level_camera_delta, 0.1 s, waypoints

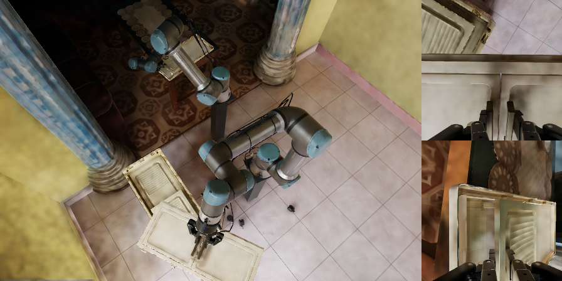R -365 1613 1482, 54 64 54, 46 -77 45, 17. L -33 1086 126, -17 91 -39, 91 0 -41, 37. Camera 2162, 0 89 46, 100 0 0

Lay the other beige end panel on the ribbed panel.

R508475506500500500483 L500500499500500500463
